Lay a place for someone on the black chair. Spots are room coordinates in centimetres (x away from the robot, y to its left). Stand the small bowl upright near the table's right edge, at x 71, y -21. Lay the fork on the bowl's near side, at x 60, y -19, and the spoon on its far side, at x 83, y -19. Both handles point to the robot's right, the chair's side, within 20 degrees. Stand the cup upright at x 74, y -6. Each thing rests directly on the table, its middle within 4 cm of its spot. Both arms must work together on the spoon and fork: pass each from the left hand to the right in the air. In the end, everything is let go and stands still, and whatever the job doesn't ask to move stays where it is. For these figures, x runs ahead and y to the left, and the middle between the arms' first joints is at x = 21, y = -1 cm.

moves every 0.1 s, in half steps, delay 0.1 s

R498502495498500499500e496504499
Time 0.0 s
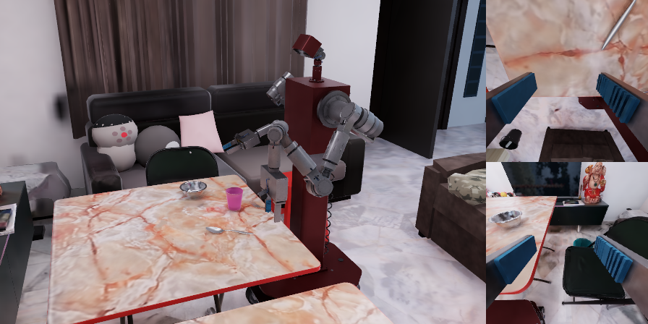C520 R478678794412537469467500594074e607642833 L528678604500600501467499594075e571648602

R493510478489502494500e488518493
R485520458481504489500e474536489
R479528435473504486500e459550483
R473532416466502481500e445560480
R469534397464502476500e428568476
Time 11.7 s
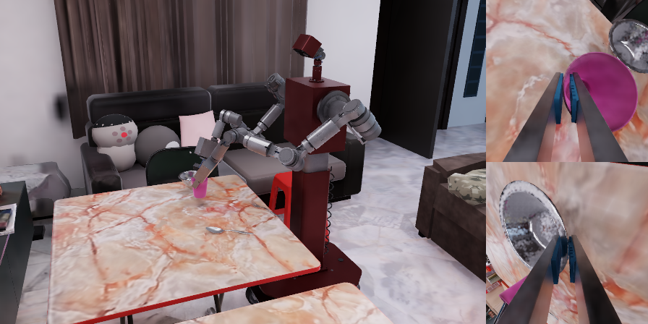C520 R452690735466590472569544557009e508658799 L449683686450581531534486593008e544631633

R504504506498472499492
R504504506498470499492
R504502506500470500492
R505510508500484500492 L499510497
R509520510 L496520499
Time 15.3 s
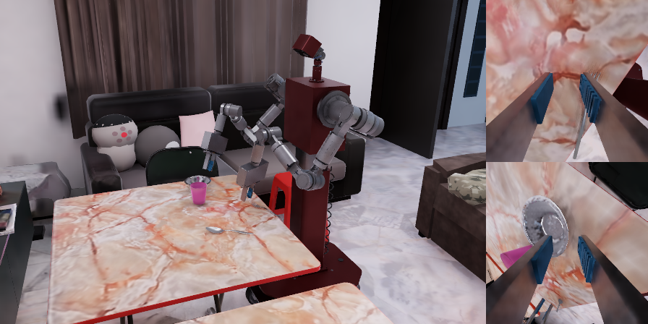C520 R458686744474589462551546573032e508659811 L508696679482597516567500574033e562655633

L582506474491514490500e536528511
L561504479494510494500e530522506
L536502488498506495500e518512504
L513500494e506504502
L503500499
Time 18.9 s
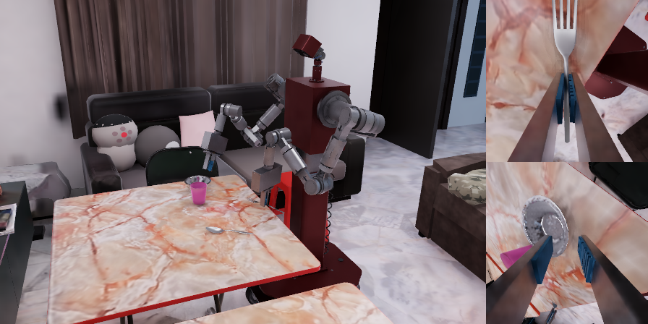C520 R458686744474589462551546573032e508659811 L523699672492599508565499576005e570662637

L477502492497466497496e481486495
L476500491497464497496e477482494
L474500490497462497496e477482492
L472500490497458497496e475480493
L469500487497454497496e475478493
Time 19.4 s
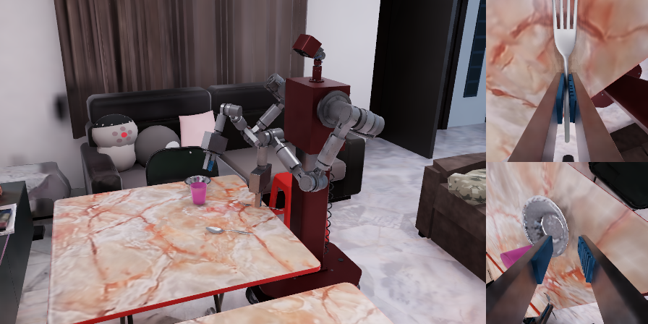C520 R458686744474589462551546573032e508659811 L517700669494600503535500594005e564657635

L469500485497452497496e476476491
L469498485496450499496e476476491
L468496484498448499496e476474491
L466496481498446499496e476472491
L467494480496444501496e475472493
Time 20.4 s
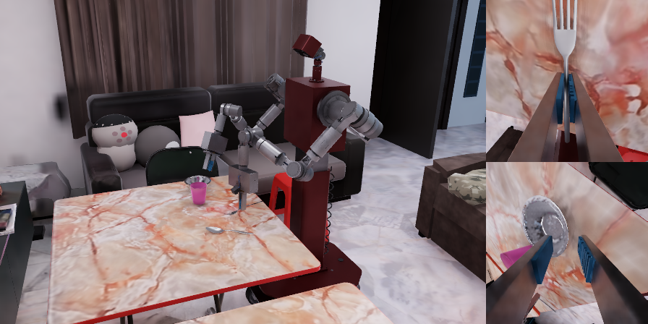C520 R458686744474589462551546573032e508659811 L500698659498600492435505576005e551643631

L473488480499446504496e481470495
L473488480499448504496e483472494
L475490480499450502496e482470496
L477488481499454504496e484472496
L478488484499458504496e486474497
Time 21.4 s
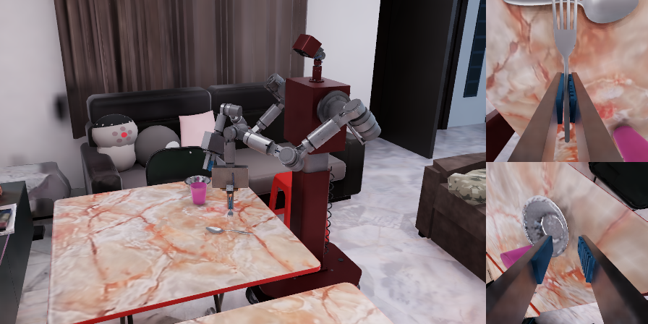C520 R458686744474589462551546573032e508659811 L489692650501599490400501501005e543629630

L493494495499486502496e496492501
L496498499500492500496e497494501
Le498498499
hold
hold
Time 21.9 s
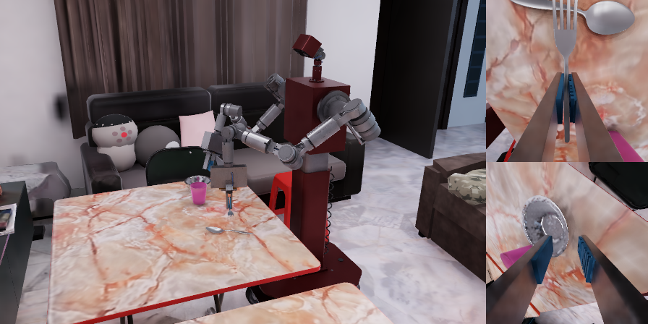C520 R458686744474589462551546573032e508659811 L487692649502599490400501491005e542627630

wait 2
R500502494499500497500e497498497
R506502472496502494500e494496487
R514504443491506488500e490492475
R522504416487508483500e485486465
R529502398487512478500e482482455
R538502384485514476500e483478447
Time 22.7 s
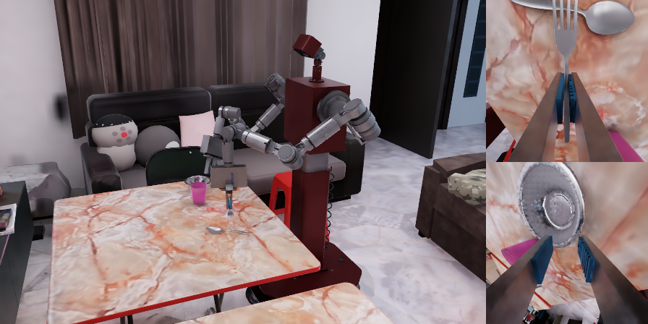C520 R462688731482589458561544566032e506657805 L487692649502599490400501491005e542627630

R544500378485516471500e484474443
R549500377486520467500e484470439
R551498378488524468500e486466438
R550496384491526467500e489462436
R547496394493526468500e491460437
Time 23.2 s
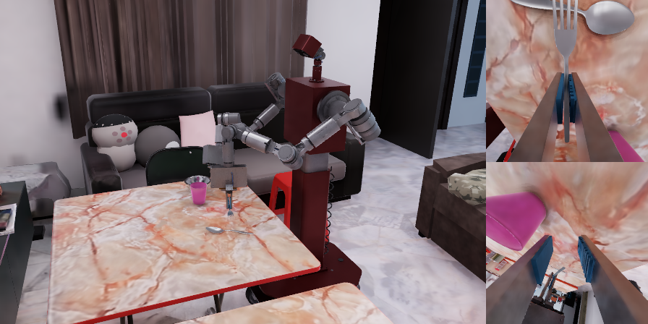C520 R474688698498586449584529545032e502649789 L487692649502599490400501491005e542627630

R542494402496528471500e494460440
R535494415497528473500e498460446
R527492427498528476500e500464453
R520494439499526480500e502468458
R514494450497520484500e503474469
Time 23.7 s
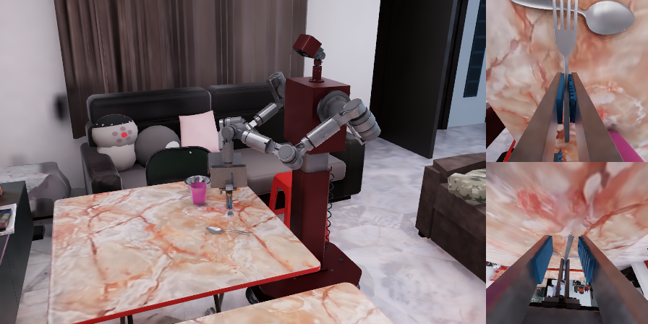C520 R484687674506583445598506519032e501639775 L487692649502599490400501491005e542627630

R508494465498516489500e504480478
R505496481499510496500e502490488
R503498492e502496494
hold
hold
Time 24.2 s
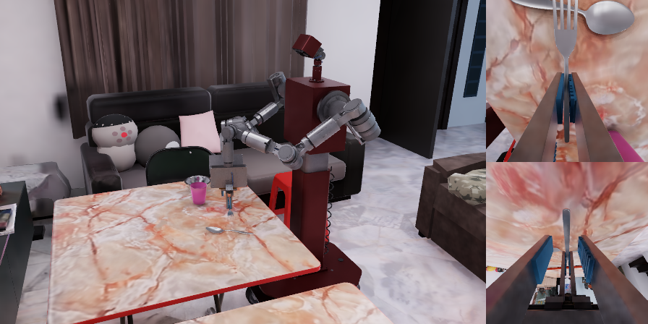C520 R486686667505582444600499508032e501635770 L487692649502599490400501491005e542627630

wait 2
L497488508
L496478518
L494476521
L496476522
L498486512
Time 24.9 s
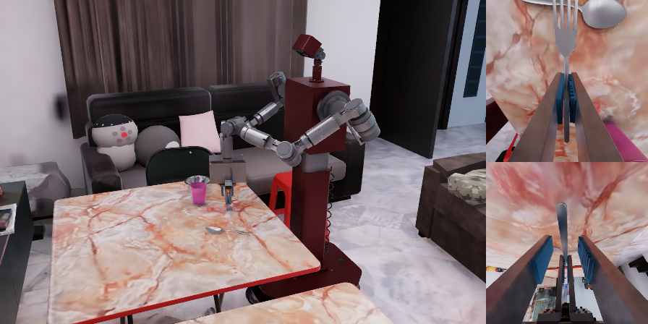C520 R486686667505582444600499508032e501635770 L486687653501599490400500491005e541625632

L499496502
hold
hold
hold
R500500500500500500468
R500500500500500500468
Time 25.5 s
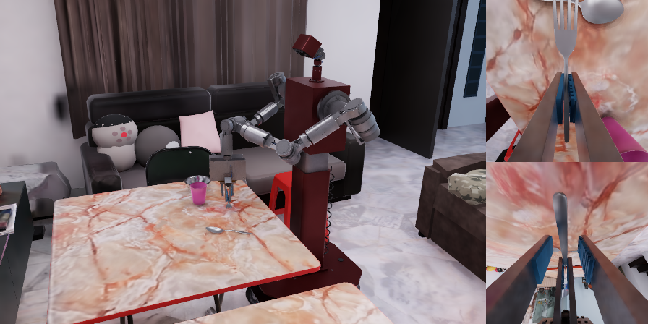C520 R485686667505582444600499508020e501635770 L486686654501600490400500492005e540623633

R500500500500500500492
R500500500500500500493
R500500500500500500494
R500500500500500500493
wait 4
L500500500500500500528
L500500500500500500528
L500498500500500500510
hold
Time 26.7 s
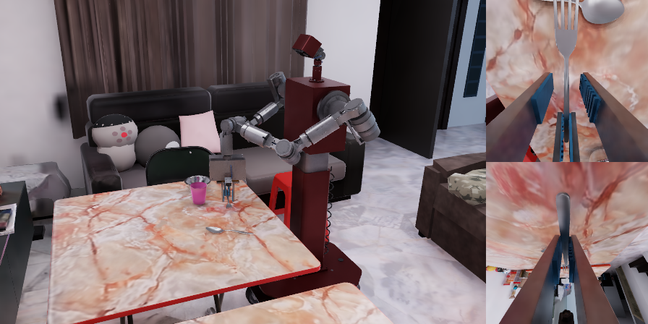C520 R485686667505582444600499508007e501635770 L486686654501600490400500491032e540623634

L498452506
L498406510
L498438506
L499486502
hold
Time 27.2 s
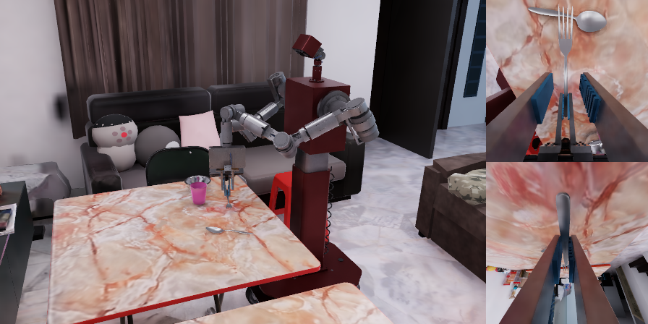C520 R485686667505582444600499508007e501635771 L486674655501599490400500491032e538617634

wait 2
R499502508501498498494e499504504
R495504530501494496494e496514518
R489508560501490496494e493530536
R479514588501486496494e496542552
R472516613502484494494e498548563
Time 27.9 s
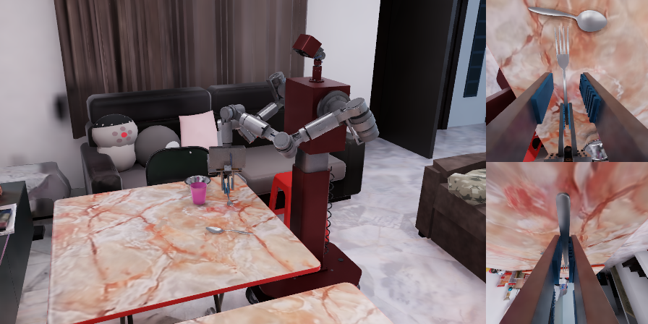C520 R484686676511582444599497515007e501639776 L486674655501600490400500491032e538617634

R464518636501486496494e503552573
R461518654498486499494e511556583
R460522669499486502494e516552585
R466522671501490503494e520544580
R472520664503494503494e523538572
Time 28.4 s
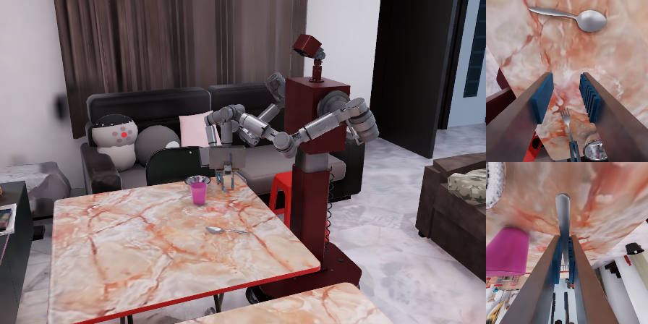C520 R475691716519582446595497530007e503653796 L486674655501600490400500491032e538617634

R481518646503494503494e522528561
R491514614503496503494e520520550
R497508567e513512530
R499504525e507506511
R499500504
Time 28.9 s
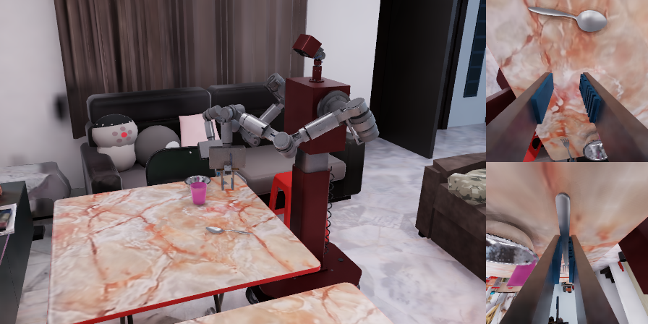C520 R471694746519584449594499534007e507659809 L486674655501599490400500491032e538617634

hold
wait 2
R499512502
R497524503
R497528503
R497528503499498502494
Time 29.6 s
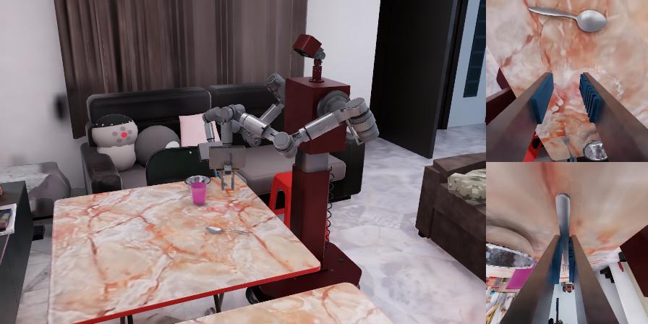C520 R471697746519584449594500534007e508660810 L486674655501599490400500491032e538617634

R497522503
R499516502
R500512500
R500506500500500500525
R500500500500500500525
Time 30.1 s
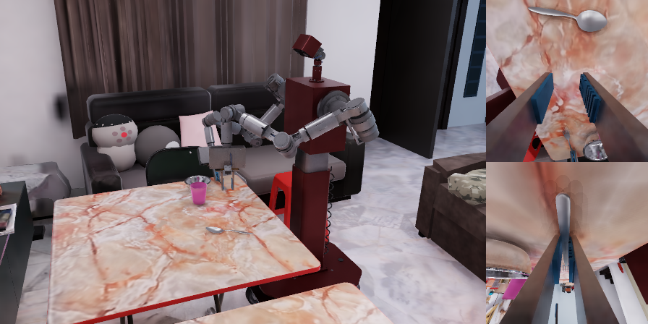C520 R470702746519584448594500535015e510660810 L486674655501599490400500491032e538617634

R500500500500500500510
R500500500
R497474508
R495450513
R493444514
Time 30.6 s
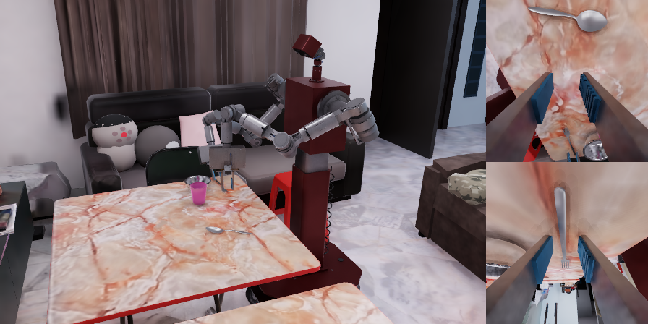C520 R471699748519584449594500535032e509660811 L486674655501599490400500491032e538617634

R495444515
R497468508
R497494501
hold
hold
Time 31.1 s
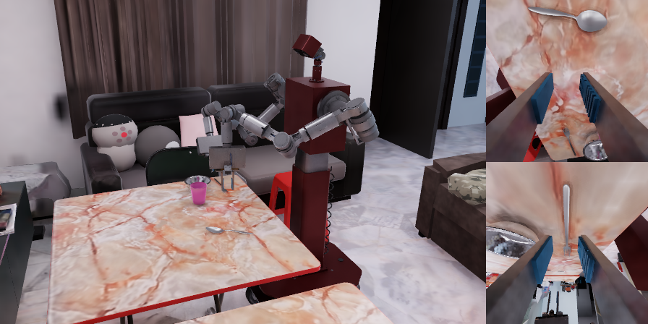C520 R469690750518584449594501535032e505657811 L486674655501599490400500491032e538617634

hold
Le500500500
L499502497500504500500e501502498
L499506496501510498500e501504496
L498508493503516499500e503506492
L500510489503520499500e504508489
L500512487501522498500e503508491
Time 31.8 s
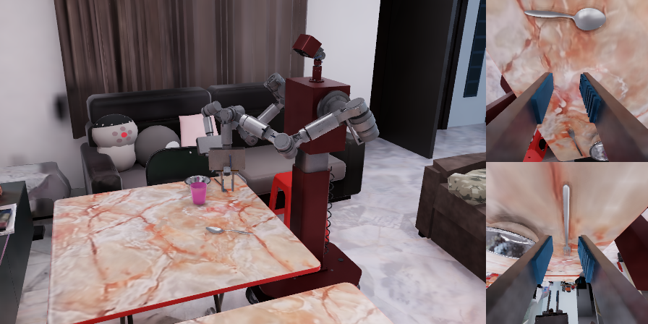C520 R469690750518584449594501535032e505657811 L486675654501600491400501501032e539618633

L498514487503526497500e503508491
L497514484503528497500e505508487
L498516482503530497500e505510485
L499518480503536497500e506512483
L499520478503538497500e509514482
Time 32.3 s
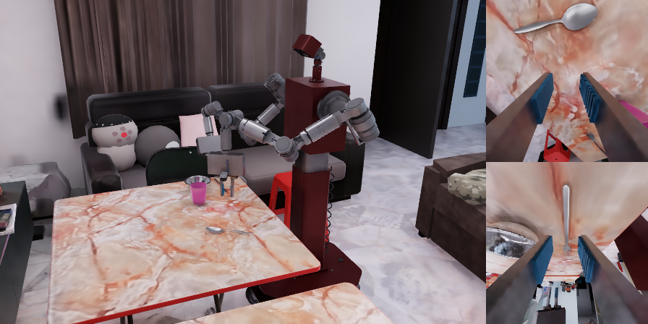C520 R469690750518584449594501535032e505657811 L485679650502600493404504529032e540620630

L500520477505538498500e509516482
L500520477505538498500e509516480
L501520475503540499500e509514480
L501520475503542499500e509514480
L503522475504542499500e511514481
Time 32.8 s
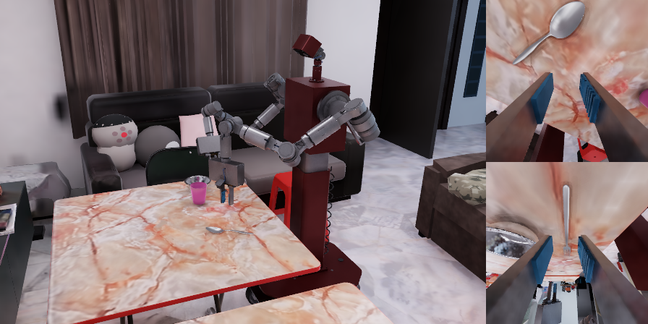C520 R469690750518584449594501535032e505657811 L485684643502600496423504564032e542624625

L503522475504542499500e511514481
L501522473503540499500e511512483
L501520473503540499500e510512484
L503518474503540499500e511512483
L503518475502538501500e511512483
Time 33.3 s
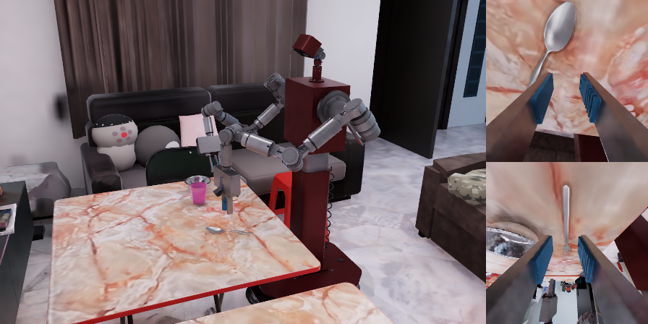C520 R469690750518584449594501535032e505657811 L486690636501600498455502589032e545627620

L503518475502538501500e512512483
L504516476502536501500e510510484
L504514478502532501500e510510484
L504514478502528501500e509508488
L502512482502526501500e509508488
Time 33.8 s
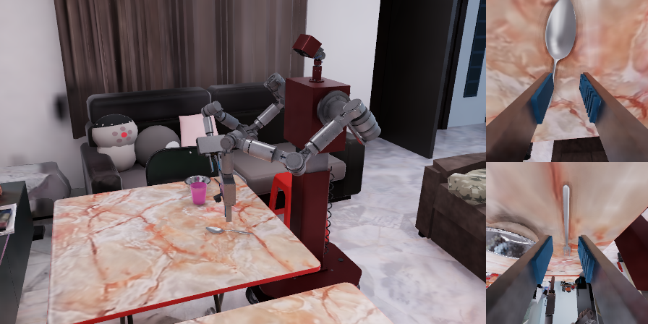C520 R469690750518584449594501535032e505657811 L487695630500600500488500599032e548630616

L502512484500524500500e505504491
L503510486500520500500e505504491
L502506488500514500500e506506494
L501504492500510500500e504504495
L501502496500506500500e504502495
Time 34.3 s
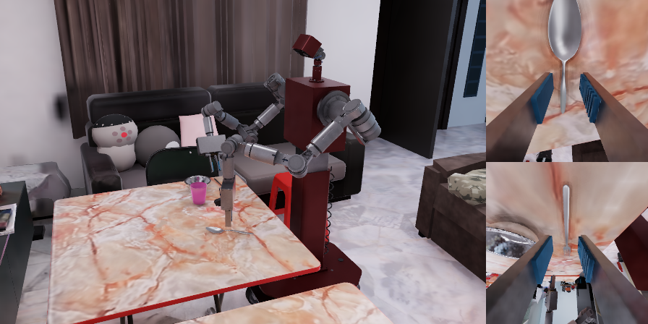C520 R469690750518584449594501535032e505657811 L487697626500600500507500600032e549631614

Le503502497
hold
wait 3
L500512500
L501524498
L501526498
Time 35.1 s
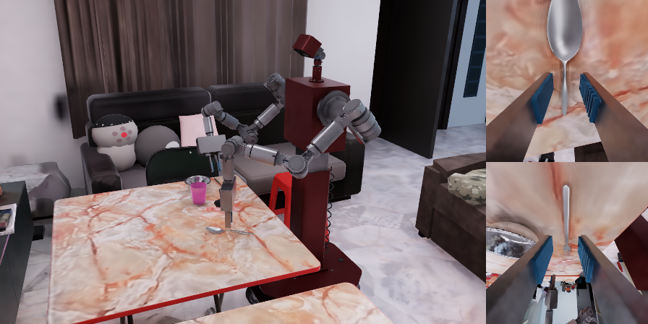C520 R469690750518584449594501535032e505657811 L488699626500600500509500600032e550632614

L501524498501500503500
L501522498
L501518498
L500512500
L500512500
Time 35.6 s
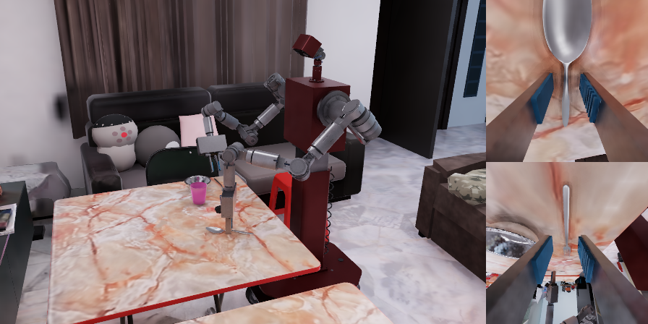C520 R469690750518584449594501535032e505657811 L488705625499600501509499600032e551634614

L500508500500500500468
L500502500500500500468
L500500500500500500492
L500500500500500500495
L500500500500500500495
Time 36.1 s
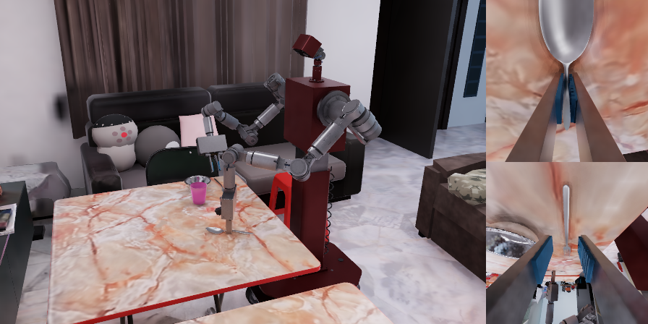C520 R469690750518584449594501535032e505657811 L488706625499600501508499600006e551635614

L500500500500500500495
L500470500
L500440500
L500460500
L501490498
hold
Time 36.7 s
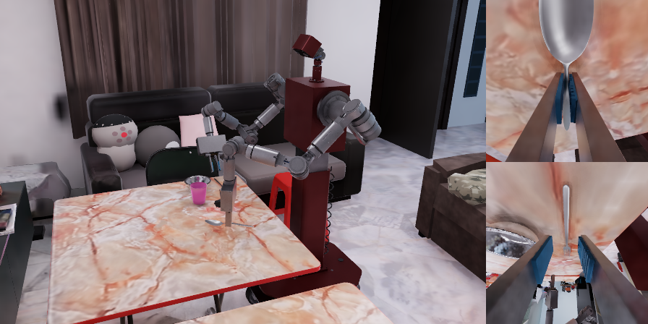C520 R469690750518584449594501535032e505657811 L487698625498600501509499600006e550632613

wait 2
L496496505500492500495
L492494510502486501495
L488488515503476503495
L484482520503468503495
L484482522505468504495
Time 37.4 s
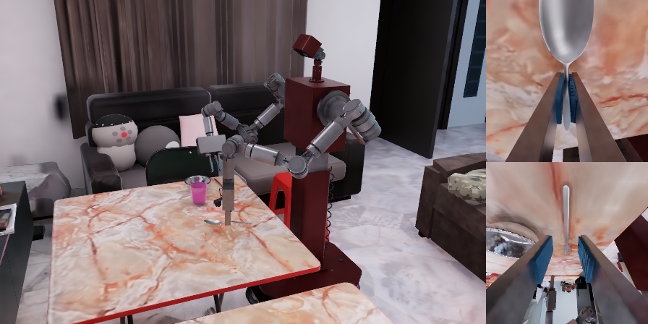C520 R469690750518584449594501535032e505657811 L486697627498600502494498600006e550632615

L484482522505466504495
L484484520503466503495
L484482522503466503495
L484482522505466504495
L484482520505468504495
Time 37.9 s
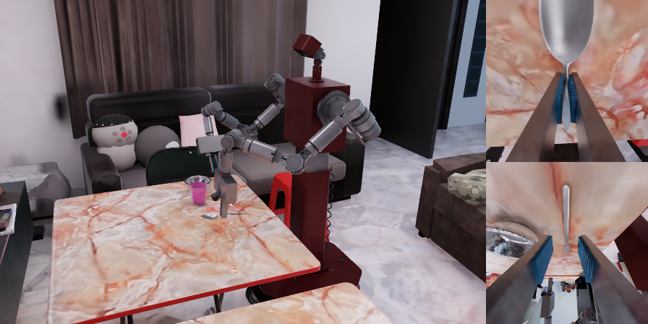C520 R469690750518584449594501535032e505657811 L482692633493600505461493592006e548632619

L484482520505466504495
L484482522505466504495
L484484522503468503495
L484484520503466503495
L484482520505466504495e494490504
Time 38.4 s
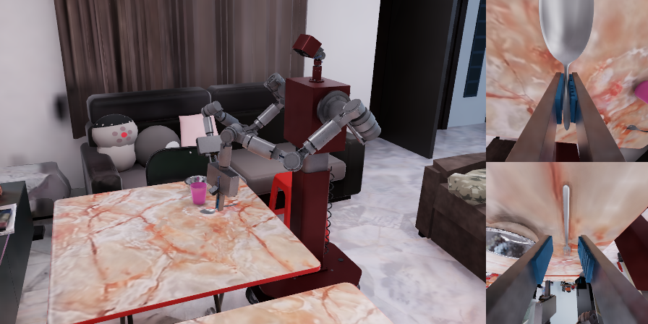C520 R469690750518584449594501535032e505657811 L477687638488599506434488574006e546631624

L484482520505468504495e493488502
L484480522503468503495
L482482521503466503495
L482482521505466504495
L484482520505466504495
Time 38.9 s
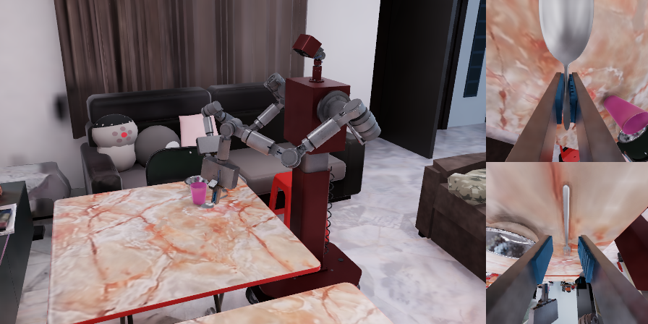C520 R469690750518584449594501535032e505657811 L473683644483598505414483547006e544629627

L484482520503468503495e492486504
L484482522503468503495e491482501
L484482522504468506495
L484482520504466506495
L484482522503466503495
